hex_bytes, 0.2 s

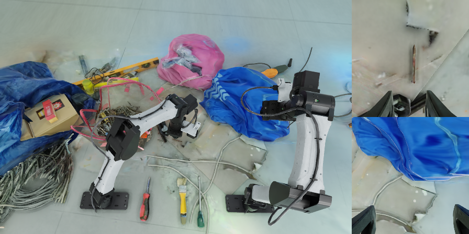R 357 645 414, 0 88 47, 100 2 -2, 76. L 2 892 451, 0 100 -1, -26 -1 -97, 31. Camera 956, 0 85 52, 100 0 0

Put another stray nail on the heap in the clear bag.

80080080080080080037B80982B8C18057FB833AC3
